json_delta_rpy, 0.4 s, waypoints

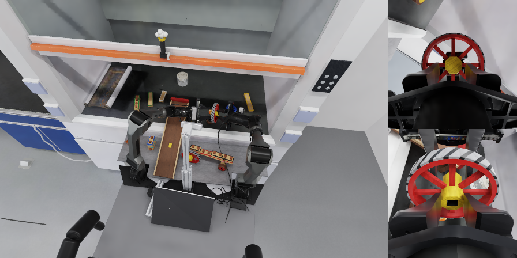R 330 -112 165, 44 81 -38, 59 5 80, 28. L 332 -57 158, 20 -98 -9, 59 5 80, 44. Camera -461 -101 1108, 57 10 -82, 17 -98 1

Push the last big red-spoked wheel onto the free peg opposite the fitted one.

{"right": {"position": {"x": 0.2, "y": -0.8, "z": -0.6}, "grip": 0.14}, "left": {"position": {"x": 4.3, "y": -8.6, "z": -0.6}, "rotation": {"roll": 0.2, "pitch": -0.3, "yaw": 1.0}, "grip": 0.14}}
